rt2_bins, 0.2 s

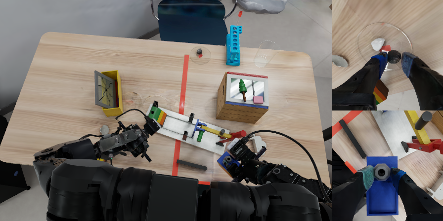R 161 -152 116, 36 44 -82, 77 -64 -1, 22. L 194 166 32, 14 16 -98, -66 -72 -21, 20. Camera -6 22 863, 38 5 -92, 13 -99 0

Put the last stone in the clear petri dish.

0 128 128 128 128 128 128 255 128 128 124 128 128 129 255
